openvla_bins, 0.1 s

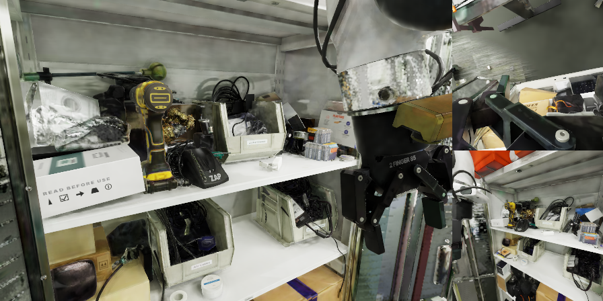R 221 110 325, 22 97 11, -94 24 -23, 89. Camera 527, 1 -98 -22

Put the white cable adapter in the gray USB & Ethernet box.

124 121 144 138 133 131 255
